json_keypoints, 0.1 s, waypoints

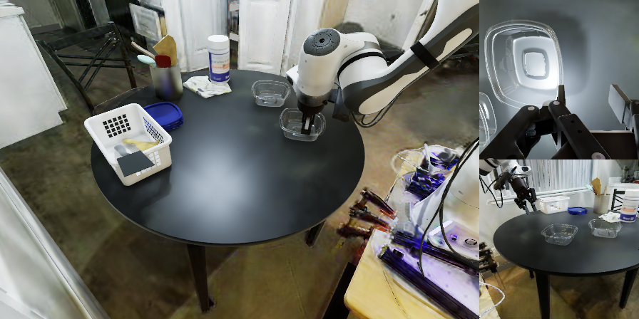R 448 -2 150, 11 -42 -90, -34 84 -43, 50. Camera 212 675 639, 43 -58 -69, -79 -61 2
{"arm": {"points": [434.4, 48.7, 257.5, 459.5, -31.3, 164.7, 435.9, 27.4, 134.3]}}

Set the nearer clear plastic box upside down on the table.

{"arm": {"points": [437.6, 31.7, 236.9, 469.3, -48.7, 146.5, 445.1, 8.7, 114.2]}}
